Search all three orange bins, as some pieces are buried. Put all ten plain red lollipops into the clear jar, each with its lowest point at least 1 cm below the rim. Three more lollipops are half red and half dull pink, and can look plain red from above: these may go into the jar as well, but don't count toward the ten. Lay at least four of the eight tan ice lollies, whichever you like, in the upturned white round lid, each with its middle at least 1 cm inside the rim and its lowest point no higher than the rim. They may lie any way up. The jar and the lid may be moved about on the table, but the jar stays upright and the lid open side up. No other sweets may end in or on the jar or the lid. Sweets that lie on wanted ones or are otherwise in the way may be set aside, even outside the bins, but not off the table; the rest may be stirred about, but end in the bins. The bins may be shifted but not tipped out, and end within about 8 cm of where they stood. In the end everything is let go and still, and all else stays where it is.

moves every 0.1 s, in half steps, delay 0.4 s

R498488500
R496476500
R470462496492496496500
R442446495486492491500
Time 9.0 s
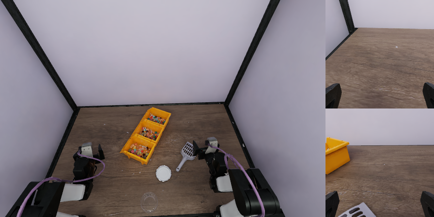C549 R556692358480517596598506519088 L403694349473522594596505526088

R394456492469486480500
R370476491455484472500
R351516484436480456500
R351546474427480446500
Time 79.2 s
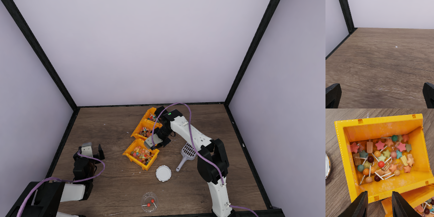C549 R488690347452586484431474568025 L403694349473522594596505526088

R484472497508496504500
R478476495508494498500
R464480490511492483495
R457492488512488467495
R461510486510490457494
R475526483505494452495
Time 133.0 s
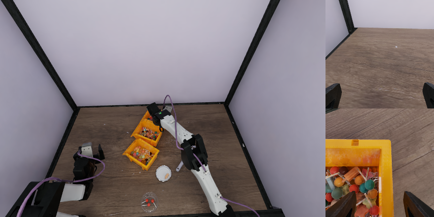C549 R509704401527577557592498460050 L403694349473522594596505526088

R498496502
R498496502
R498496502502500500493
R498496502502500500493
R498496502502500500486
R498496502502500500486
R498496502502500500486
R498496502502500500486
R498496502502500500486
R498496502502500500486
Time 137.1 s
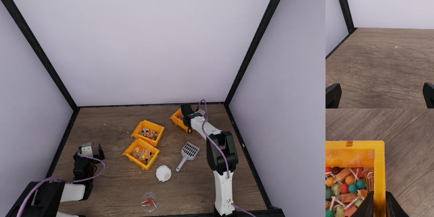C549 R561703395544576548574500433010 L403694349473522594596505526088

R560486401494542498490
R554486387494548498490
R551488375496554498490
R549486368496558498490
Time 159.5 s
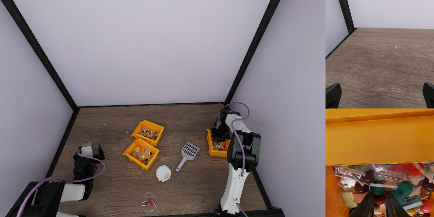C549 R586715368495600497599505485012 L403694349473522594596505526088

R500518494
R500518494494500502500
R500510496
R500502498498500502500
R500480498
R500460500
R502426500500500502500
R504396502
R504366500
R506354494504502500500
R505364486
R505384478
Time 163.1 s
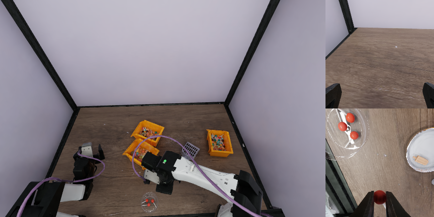C549 R501693294499600497515503599012 L403694349473522594596505526088

R462474494508514508500
R478472505508512508500
R485470511508510508500
R485470511508508508500
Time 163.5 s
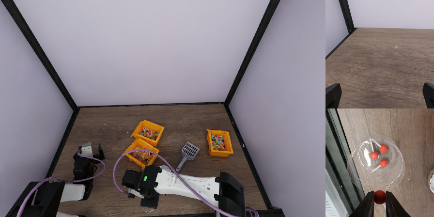C549 R488695284499600498513502599012 L403694349473522594596505526088

R485470511506508508500
R485470509506506508500
R485470509506506508500
R485470509506506508500
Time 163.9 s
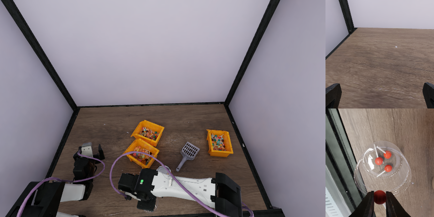C549 R487695284499600499516502599012 L403694349473522594596505526088

R485470509506506508500
R485470509506506508500
R485470509506506508500
R489474509506504506500
R498482506504504504500
R506490502
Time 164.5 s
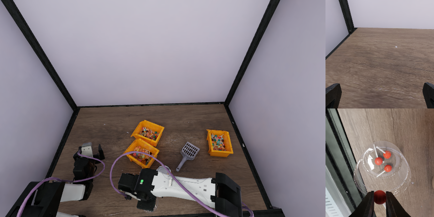C549 R487695284499600499517501599012 L403694349473522594596505526088

R506492500
R506492500
R506492500
R506492500
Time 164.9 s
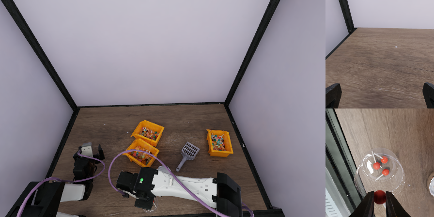C549 R484693285496600501519500598012 L403694349473522594596505526088

R506492500
R506492500
R506492500
R506492498
R504494498
R504496500
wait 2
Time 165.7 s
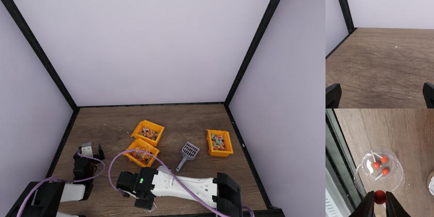C549 R485692285496600501519500598012 L403694349473522594596505526088

hold
R500510500
R496518500
R494544500
R492568500
R494594500
R492606500
R488596501
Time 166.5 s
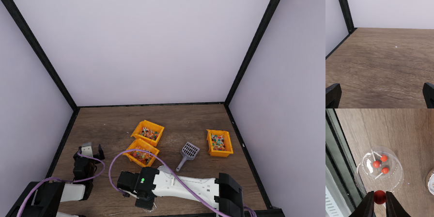C549 R485692285495600501519500598012 L403694349473522594596505526088

R486584501
R486558501
R488540501
R492530500500498498514
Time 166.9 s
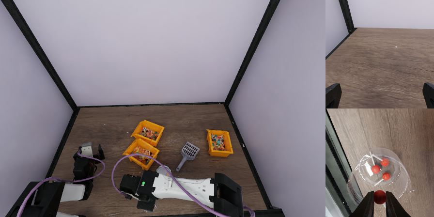C549 R486703285496600501519500598012 L403694349473522594596505526088

R498530498500498496512
R502530498498498494509
R502530498
R502528496
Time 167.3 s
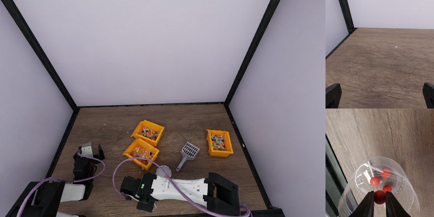C549 R484706286493600502519499598014 L403694349473522594596505526088

R500528496
R500528496
R500528496
R500528496
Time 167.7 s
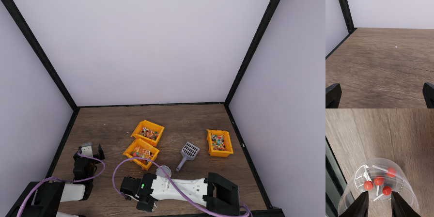C549 R484706286494600502519499598024 L403694349473522594596505526088

R500526496
R500524496
R500518498
R500516498
R500516496
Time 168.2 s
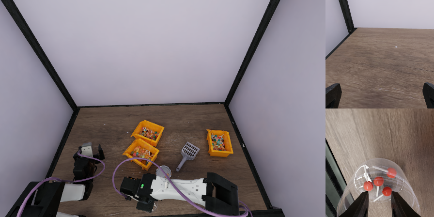C549 R484708286495600502519499598024 L403694349473522594596505526088

R500516496
R500516496
R500516498
R500516496
R502516496
R502514496
R502514496
R504514496
R504514496
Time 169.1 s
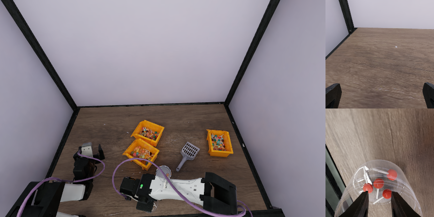C549 R484708286495600502519499598024 L403694349473522594596505526088

R504514496
R504514496
R504514496
R504512496
R504510496
R502504498
hold
R500486498
R500474498
